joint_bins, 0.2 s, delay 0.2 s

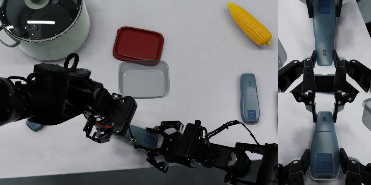R joints 38 -23 -4 84 -129 -7 0, 284 -1 19, 30 77 -57, 93 -36 0, 53. L joints -86 4 38 -70 124 -10 -32, 318 86 25, -8 -20 -98, -93 37 0, 41. Camera 147 11 877, 30 1 -95, 2 -100 -1

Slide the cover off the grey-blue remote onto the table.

128 128 128 128 128 128 128 36 124 141 130 120 130 131 127 0
